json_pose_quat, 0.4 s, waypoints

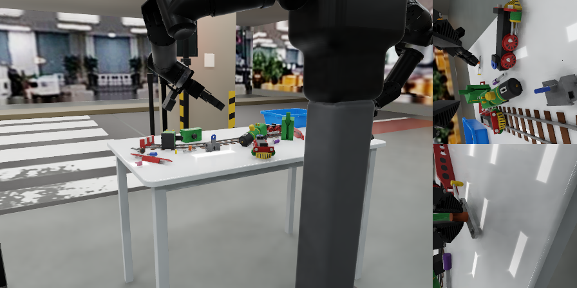R 317 -275 30, 70 33 -64, -43 90 1, 13. L 393 218 195, 1 -83 -56, 98 -9 15, 67. Camera -729 828 344, 86 -46 -23, -47 -88 0
{"right": {"position": [0.317, -0.275, 0.030], "rotation": [0.416, -0.195, 0.883, 0.097], "gripper": 0.013}, "left": {"position": [0.393, 0.218, 0.195], "rotation": [0.360, 0.676, 0.569, -0.298], "gripper": 0.067}}

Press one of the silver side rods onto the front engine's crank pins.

{"right": {"position": [0.315, -0.275, 0.026], "rotation": [0.414, -0.196, 0.884, 0.097], "gripper": 0.000}, "left": {"position": [0.393, 0.219, 0.195], "rotation": [0.360, 0.678, 0.568, -0.297]}}
